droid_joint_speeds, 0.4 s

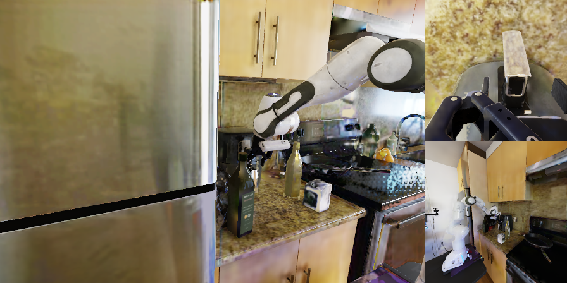R joints 33 12 -25 -116 4 145 5, 653 99 177, 27 -1 -96, 2 100 0, 75. Camera -168 653 507, 90 -37 -22, -38 -93 1

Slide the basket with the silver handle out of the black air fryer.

[-0.03, 0.11, 0.02, 0.03, 0.07, 0.08, -0.05, 0.20]
